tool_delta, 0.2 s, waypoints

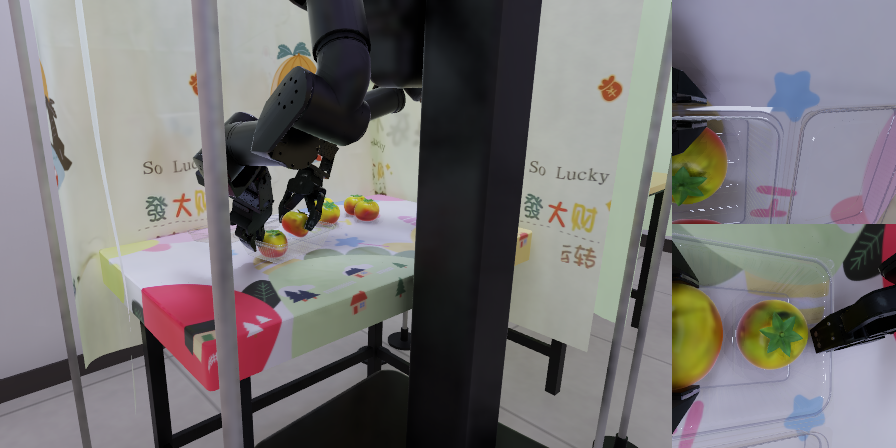R -100 348 1183, -28 89 -37, -80 0 61, 74. L -186 356 1071, -4 86 51, 56 -40 73, 12. Camera 404, 0 28 96, 100 0 0

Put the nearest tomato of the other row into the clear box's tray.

R498498507500500500494 L500500500500500500493
